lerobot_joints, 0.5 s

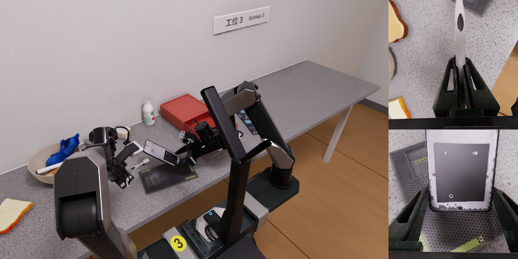R joints 45 119 -22 -72 5 -6, 281 -26 59, 53 68 -50, 79 -61 -1, 73. L joints -24 71 -43 26 -5 52, 218 220 171, 43 -32 -84, -89 -30 -34, 10. Camera -393 373 800, 65 -47 -60, -59 -81 0
{"right_j1.pos": 44.8, "right_j2.pos": 119.1, "right_j3.pos": -21.8, "right_j4.pos": -72.0, "right_j5.pos": 4.6, "right_j6.pos": -6.5, "right_grip.pos": 77, "left_j1.pos": -23.7, "left_j2.pos": 70.9, "left_j3.pos": -43.4, "left_j4.pos": 25.7, "left_j5.pos": -5.1, "left_j6.pos": 52.2, "left_grip.pos": 10}

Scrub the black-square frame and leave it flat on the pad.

{"right_j1.pos": 45.0, "right_j2.pos": 126.5, "right_j3.pos": -22.5, "right_j4.pos": -78.4, "right_j5.pos": 6.9, "right_j6.pos": -7.9, "right_grip.pos": 34, "left_j1.pos": -28.6, "left_j2.pos": 86.5, "left_j3.pos": -57.7, "left_j4.pos": 26.3, "left_j5.pos": 0.4, "left_j6.pos": 49.6, "left_grip.pos": 0}
